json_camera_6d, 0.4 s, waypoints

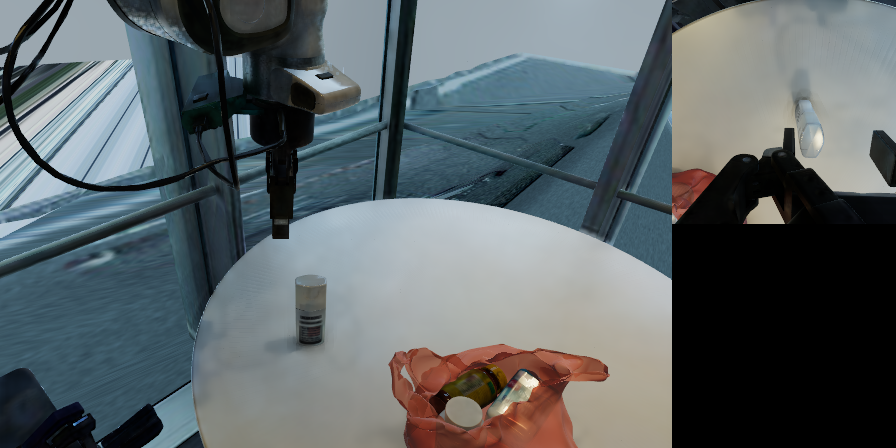R -74 -6 603, -8 84 54, -11 -54 83, 59. Camera 532, 4 -86 -52
{"arm": {"position": [-0.074, -0.006, 0.603], "rotation": [-0.991, -0.013, -0.134, -0.106, -0.543, 0.833], "gripper": 0.059}}

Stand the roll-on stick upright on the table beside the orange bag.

{"arm": {"position": [-0.035, 0.066, 0.652], "rotation": [-0.995, 0.010, -0.102, -0.092, -0.517, 0.851], "gripper": 0.058}}
